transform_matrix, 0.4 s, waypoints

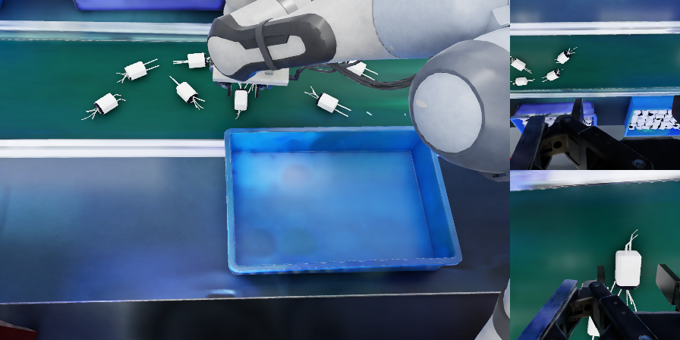R 593 -31 51, -2 2 -100, 4 100 1, 55. L 347 403 391, 48 1 -88, -2 100 1, 88. Camera 0 7 857, 45 -6 -89, -3 -100 5
right matrix: -0.999 0.041 -0.025 0.593 0.041 0.999 0.015 -0.031 0.026 0.014 -1.000 0.051; gripper: 0.055
left matrix: -0.879 -0.017 0.477 0.347 -0.012 1.000 0.013 0.403 -0.477 0.006 -0.879 0.391; gripper: 0.088

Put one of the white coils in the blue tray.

right matrix: -0.999 0.051 -0.002 0.600 0.051 0.999 0.001 -0.029 0.002 0.001 -1.000 0.044
